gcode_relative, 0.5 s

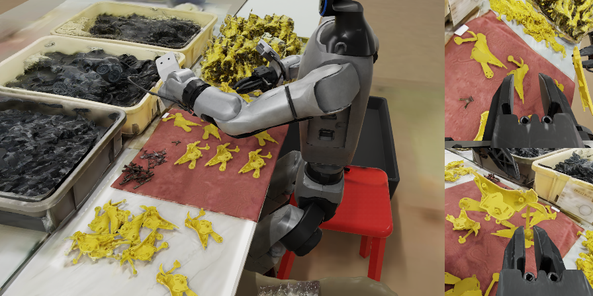R 232 -156 108, 81 55 -21, 57 -82 7, 11. L 326 -64 118, -2 -82 -57, -80 -33 51, 29. Camera 51 863 687, 17 -78 -60, -98 -21 0

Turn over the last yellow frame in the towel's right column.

T1 G91 G1 X20.0 Y-2.4 Z51.3 A8.1 B-18.2 C2.3 S0.0
T2 G91 G1 X-21.0 Y11.5 Z52.8 A-15.0 B13.1 C-6.3 S30.3
